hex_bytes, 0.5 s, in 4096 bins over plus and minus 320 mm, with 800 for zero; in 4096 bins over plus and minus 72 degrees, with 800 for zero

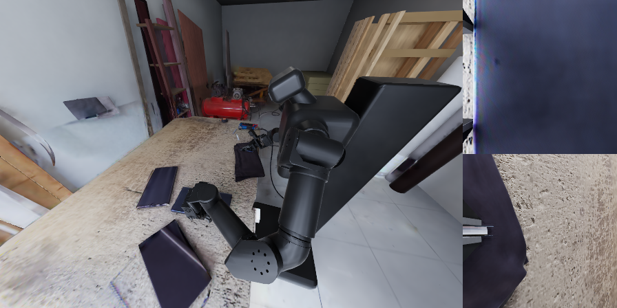R 112 661 905, -73 62 30, 38 0 92, 13. L -156 686 318, 1 100 8, 99 0 -15, 87. Camera 700, 0 62 78, 100 0 0

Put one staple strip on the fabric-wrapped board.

8368137EB7EB7F8810B897DD7F77858018117F730C
